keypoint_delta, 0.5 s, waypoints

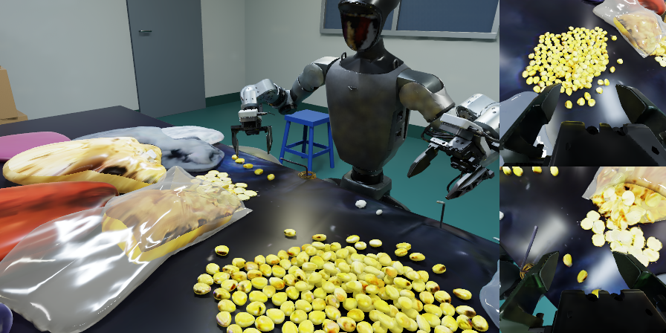R 8 350 954, 4 77 -63, -99 13 10, 82. L 326 274 584, -76 59 -27, -37 -5 93, 82. Camera 438, 0 38 92, 100 0 0

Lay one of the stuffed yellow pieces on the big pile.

R514512497513504515513506501
